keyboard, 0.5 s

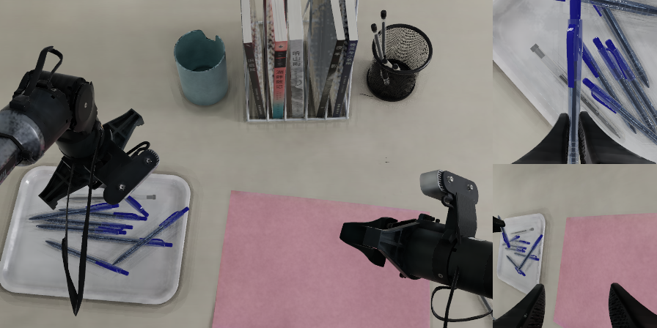R 130 719 218, -67 62 41, 70 72 4, 47. L -217 782 323, 0 100 0, -66 0 -75, 7. Camera 853, -2 92 40, 100 2 0

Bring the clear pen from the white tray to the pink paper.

R> x1 L> a37 f7 s62 k1 q11 x7
